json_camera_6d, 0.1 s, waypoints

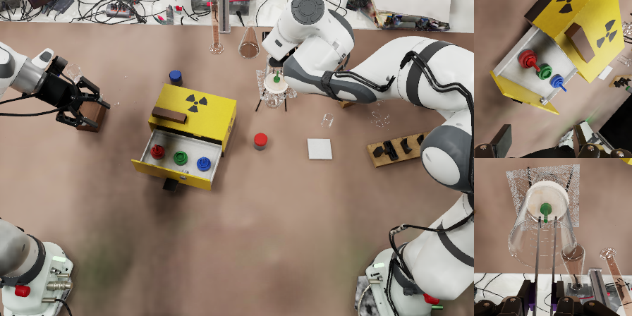R 135 -346 1135, -3 -11 99, -100 1 -3, 29. L -382 -120 1065, 74 42 53, 62 -73 -28, 65. Camera 1184, 2 -44 -90
{"right": {"position": [0.135, -0.346, 1.135], "rotation": [0.004, 0.994, 0.114, -0.999, 0.008, -0.034], "gripper": 0.029}, "left": {"position": [-0.382, -0.120, 1.065], "rotation": [-0.267, -0.534, 0.802, 0.622, -0.731, -0.280], "gripper": 0.065}}

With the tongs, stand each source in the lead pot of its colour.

{"right": {"position": [0.135, -0.352, 1.137], "rotation": [-0.005, 0.991, 0.132, -1.000, -0.003, -0.022], "gripper": 0.028}, "left": {"position": [-0.382, -0.120, 1.065], "rotation": [-0.268, -0.531, 0.804, 0.618, -0.735, -0.279], "gripper": 0.064}}
